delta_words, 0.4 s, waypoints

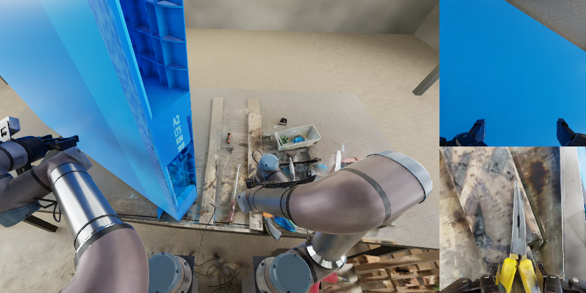R 218 961 441, 0 100 0, 90 0 -44, 48. L -542 526 449, 2 56 83, -100 0 3, 87. Camera 990, 2 78 62, 100 -2 0

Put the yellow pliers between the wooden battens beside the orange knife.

R left 1 up 21 away 1 close 41 L open 1
